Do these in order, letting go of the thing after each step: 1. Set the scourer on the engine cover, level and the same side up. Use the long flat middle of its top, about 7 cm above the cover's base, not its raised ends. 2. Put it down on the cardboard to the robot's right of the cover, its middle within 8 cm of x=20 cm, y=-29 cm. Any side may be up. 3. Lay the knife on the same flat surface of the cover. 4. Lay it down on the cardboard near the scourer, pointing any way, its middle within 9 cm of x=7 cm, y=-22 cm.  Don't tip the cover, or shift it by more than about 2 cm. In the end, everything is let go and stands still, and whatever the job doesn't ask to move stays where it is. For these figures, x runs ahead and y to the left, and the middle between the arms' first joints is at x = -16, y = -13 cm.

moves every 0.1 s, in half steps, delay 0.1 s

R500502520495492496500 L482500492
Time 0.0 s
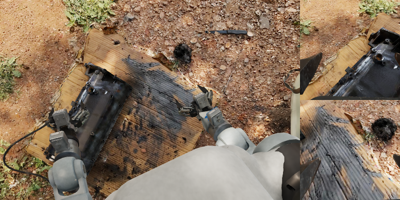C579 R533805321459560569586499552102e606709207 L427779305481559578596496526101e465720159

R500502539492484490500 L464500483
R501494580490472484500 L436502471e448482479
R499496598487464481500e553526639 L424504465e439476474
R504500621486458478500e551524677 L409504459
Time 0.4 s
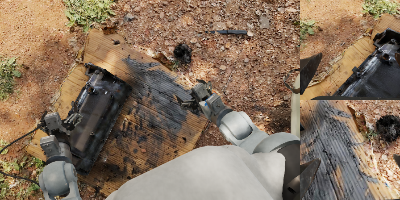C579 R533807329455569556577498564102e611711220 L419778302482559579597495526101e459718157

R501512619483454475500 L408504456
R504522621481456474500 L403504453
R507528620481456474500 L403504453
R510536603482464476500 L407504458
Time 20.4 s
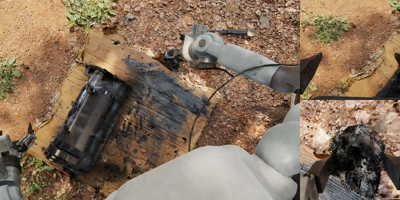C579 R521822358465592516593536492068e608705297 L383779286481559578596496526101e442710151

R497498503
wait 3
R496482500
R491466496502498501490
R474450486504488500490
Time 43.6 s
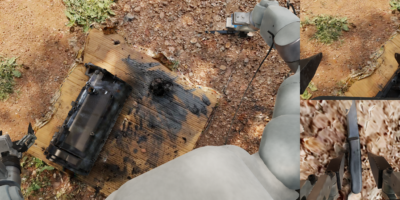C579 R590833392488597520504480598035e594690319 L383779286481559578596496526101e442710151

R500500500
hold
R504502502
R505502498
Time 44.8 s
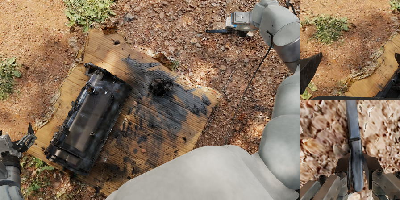C579 R590833393488597520504481598018e593690319 L383779286481559578596496526101e442710151

hold
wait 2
R497484497
R492466494
R466450482500494500490
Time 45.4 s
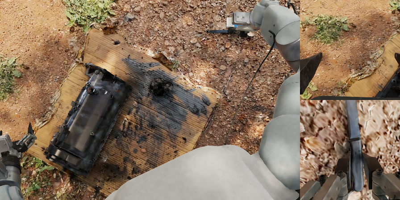C579 R590831392489597520505481598018e596688320 L383779286481559578596496526101e442710151

R438446467499488502490
R404452445498484504490
R389456436498482504490
R377462427498480505490
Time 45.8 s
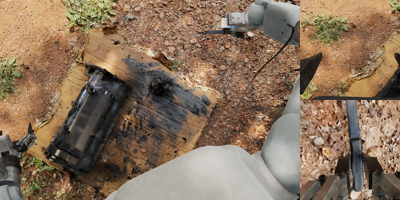C579 R580821386488597520498480598018e605674321 L383779286481559578596496526101e442710151

R377462427498480504490e522474495
R383462425497480501490e518484495
R375462428498480505490
R377462428498480505490
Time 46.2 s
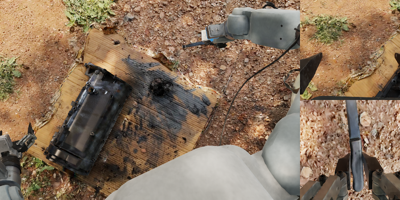C579 R559814372485597517485481597018e608669321 L383779286481559578596496526101e442710151

R384462432499480502490
R380462430499478502490
R379464427499478502490
R385464430499480502490e474508513
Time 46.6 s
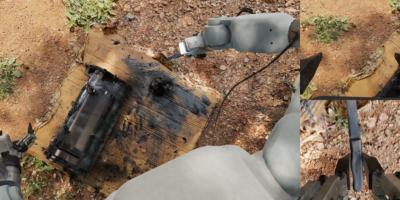C579 R534807358482598513471482594018e604667324 L383779286481559578596496526101e442710151

R384462427499478502490e469512515
R384464427498480504490
R385464425498480504490
R386466432499480502490
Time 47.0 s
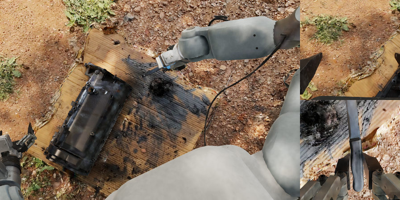C579 R512801344480597510458482589018e596669328 L383779286481559578596496526101e442710151

R384470432499478502490
R384478432499478502490
R386484432501480503490
R386490432502480501490
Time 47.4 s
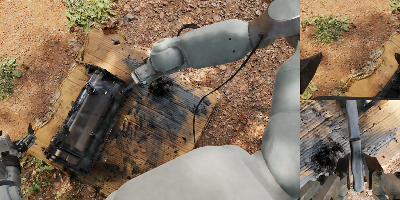C579 R492797331478597507447483583018e583672331 L383779286481559578596496526101e442710151

R388496433500480500490e392512515
R390500432500480500490
R393500440502480501490
R392504442502482501490
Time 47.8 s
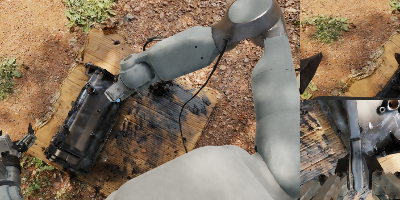C579 R469796317477597503436483575018e562675333 L383779286481559578596496526101e442710151

R395510441500482500490
R407526449500484500490
R419540456500486500490
R447552471501490498490
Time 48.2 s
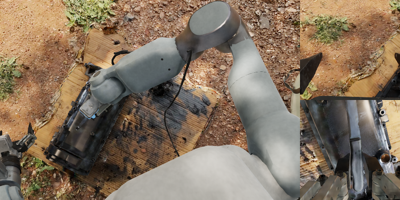C579 R449799304476597499427483567018e541678330 L383779286481559578596496526101e442710151

R464554482503494499490
R488546497
R496534500
R499518506
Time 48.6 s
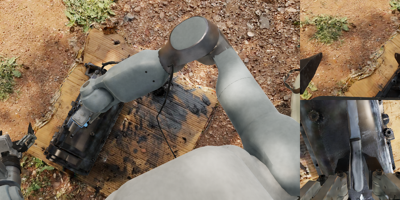C579 R442808300476597499425483564018e532684324 L383779286481559578596496526101e442710151

R501508503
hold
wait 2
R500506500500498500490
R499512497500496500490
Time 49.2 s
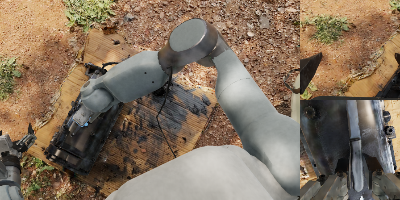C579 R442809301476597499425482564018e531685324 L383779286481559578596496526101e442710151

R500512500
R500510500
R499508502
R500508500
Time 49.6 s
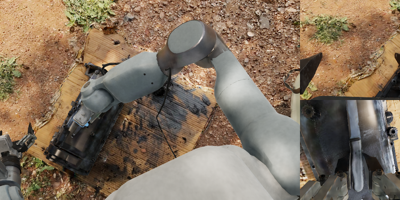C579 R442811301476597499424482563018e531686323 L383779286481559578596496526101e442710151

R502508501
R500508500e507516494
R500510500e508518493
R500500500500500500490
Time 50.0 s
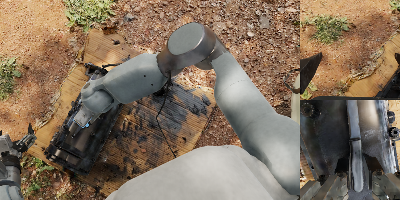C579 R442813301476597499423482562018e531687322 L383779286481559578596496526101e442710151

R500500500
hold
hold
R499498502500500500524
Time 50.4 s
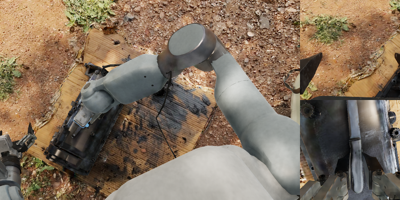C579 R442813300477597499423482562018e531688322 L383779286481559578596496526101e442710151

R499496502500500500524
R499492502500500500521
R499490502500500500507
R499478502492500503500
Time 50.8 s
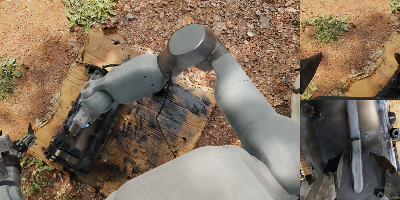C579 R442812300477597499423482562040e532687323 L383779286481559578596496526101e442710151

R499466502483500503500
R498452508474498504500
R496444505469496506500e536488518
R496466514483500503500e526498510
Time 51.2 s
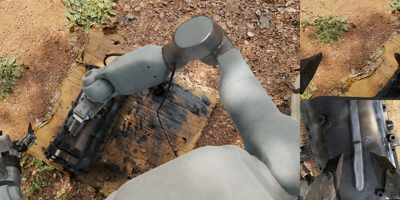C579 R442804299475595481422492562040e535685325 L383779286481559578596496526101e442710151

R497488512
R498498495
R500498496
R499498497
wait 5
R500506496494500499500
R502512496487498500500
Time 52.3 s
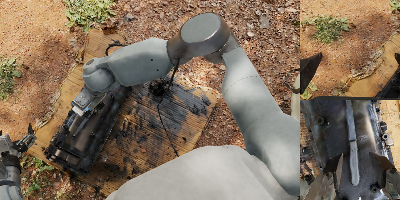C579 R442803299474594477422494563040e538685326 L383779286481559578596496526101e442710151

R501514503488500501500
R500516509
R500516504
R499514502e503524488
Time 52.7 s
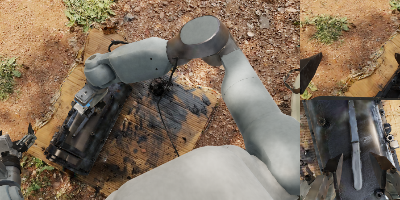C579 R442805300474592473422497563040e538687325 L383779286481559578596496526101e442710151

R501514503e506526487
R500514500
R502514505
R500516504
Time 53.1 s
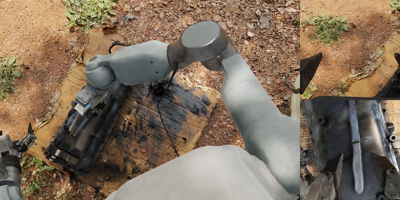C579 R442808299474593472422497563040e538690323 L383779286481559578596496526101e442710151

R499516502
R502516501
R501512503e503520488
R501510503e503520488
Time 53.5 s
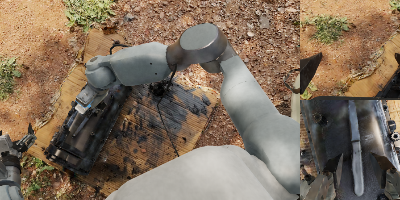C579 R442811300474593473422496562040e538692322 L383779286481559578596496526101e442710151

R500508500
R502510505
R500510504
R499510502
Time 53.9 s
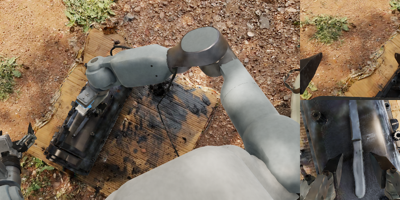C579 R442812300474592472422497563040e538694321 L383779286481559578596496526101e442710151

R499508502
R501510503
R501510503e503518488
R502510501e504520486
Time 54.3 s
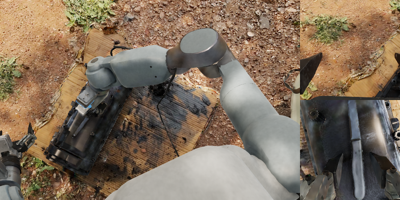C579 R442813300474593473422496563040e538695320 L383779286481559578596496526101e442710151

R501510498
R500500500
hold
hold
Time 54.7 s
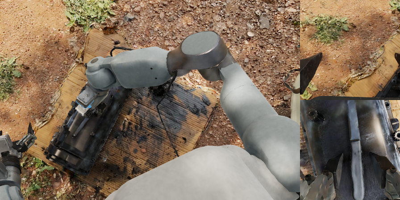C579 R441814300474592472422496563041e539697319 L383779286481559578596496526101e442710151

hold
hold
R500498500
R500498500500500500460
R500500500499500502460
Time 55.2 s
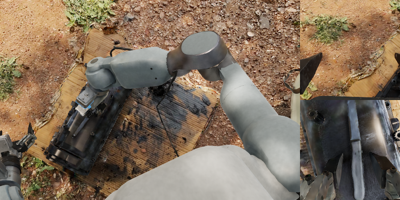C579 R441814299474593473422497563036e539697319 L383779286481559578596496526101e442710151

R499500502500500500470
R501500503500500500483
R501500503500500500483
R501500503500500500483
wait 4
R499480502
R501462503
